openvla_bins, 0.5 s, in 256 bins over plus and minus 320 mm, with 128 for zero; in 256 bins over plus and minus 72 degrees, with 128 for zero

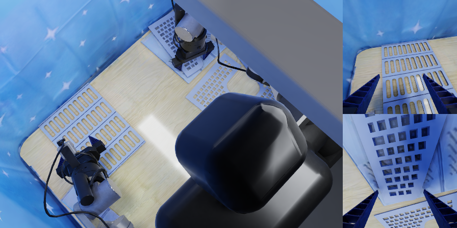R 82 -202 1232, -1 27 96, 89 -44 13, 103. L -322 110 1055, -45 -49 75, 82 -55 13, 102. Camera 1156, 0 -27 -96

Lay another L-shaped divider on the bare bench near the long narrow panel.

128 128 128 129 129 129 177 128 128 128 128 128 128 255
